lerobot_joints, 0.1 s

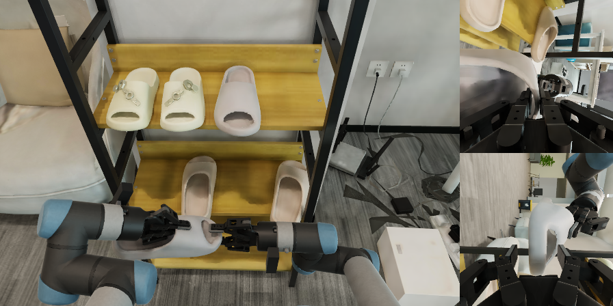R joints -187 -45 85 -223 7 -89, 610 54 615, 1 100 0, -3 0 100, 56. L joints -186 -82 103 -145 -139 -41, 591 131 678, 28 -80 -54, 17 -51 84, 10. Camera 151 -9 1401, 69 3 -72, 4 -100 -1
{"right_j1.pos": -187.3, "right_j2.pos": -44.6, "right_j3.pos": 85.3, "right_j4.pos": -223.1, "right_j5.pos": 6.8, "right_j6.pos": -89.4, "right_grip.pos": 66, "left_j1.pos": -186.2, "left_j2.pos": -81.9, "left_j3.pos": 102.5, "left_j4.pos": -144.8, "left_j5.pos": -139.4, "left_j6.pos": -41.4, "left_grip.pos": 12}

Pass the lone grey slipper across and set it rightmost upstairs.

{"right_j1.pos": -186.7, "right_j2.pos": -44.9, "right_j3.pos": 86.2, "right_j4.pos": -222.3, "right_j5.pos": 5.9, "right_j6.pos": -90.4, "right_grip.pos": 66, "left_j1.pos": -186.2, "left_j2.pos": -81.9, "left_j3.pos": 102.5, "left_j4.pos": -144.8, "left_j5.pos": -139.4, "left_j6.pos": -41.4, "left_grip.pos": 0}
